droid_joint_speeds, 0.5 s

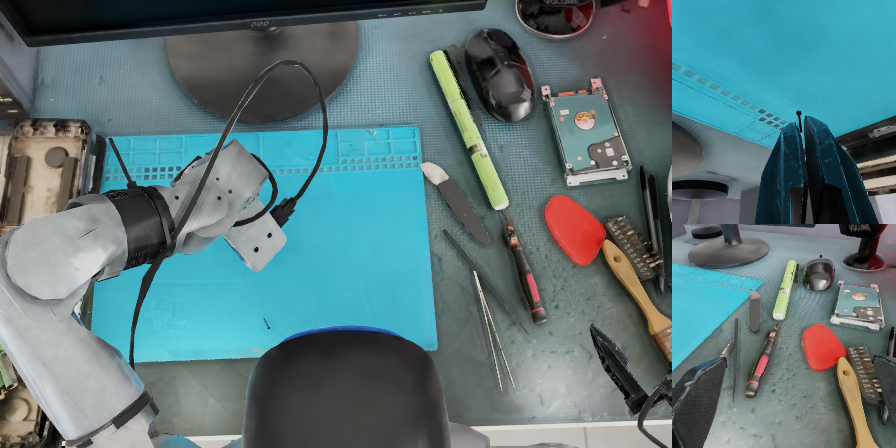R joints 18 -14 -71 -40 21 46 83, 162 -274 110, 88 40 -27, 40 -91 -3, 82. L joints -119 52 -122 -15 -7 27 -67, 313 157 51, 24 34 -91, -74 67 5, 1. Camera -2 15 851, 33 -1 -94, -3 -100 0

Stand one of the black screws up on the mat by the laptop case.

[0.00, 0.00, 0.00, 0.00, 0.00, 0.00, 0.00, 0.00, 0.04, -0.07, -0.13, -0.20, 0.17, 0.32, 0.07, 1.00]
